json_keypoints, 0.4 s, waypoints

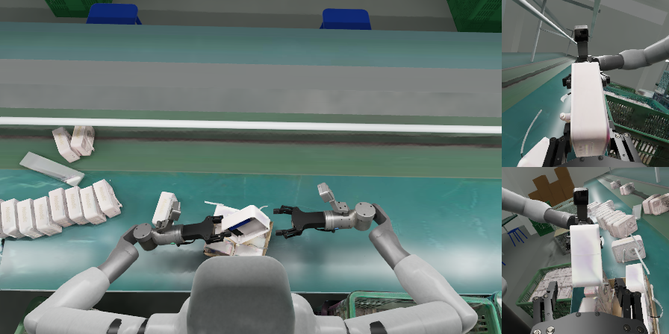R 315 -97 277, -5 100 -5, 94 3 -35, 72. L 303 55 253, 9 -98 17, -94 -3 35, 43. Camera 22 1 1258, 44 -1 -90, 1 -100 2
{"right": {"points": [321.0, -216.3, 282.4, 272.4, -97.9, 292.8, 358.0, -95.3, 260.4]}, "left": {"points": [291.8, 173.0, 232.6, 273.3, 54.4, 264.0, 332.1, 56.0, 241.9]}}

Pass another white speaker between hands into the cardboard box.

{"right": {"points": [322.7, -186.8, 280.9, 274.0, -68.2, 291.5, 360.3, -65.8, 259.0]}, "left": {"points": [291.8, 172.7, 232.0, 292.9, 54.7, 255.9, 311.6, 55.1, 248.9]}}
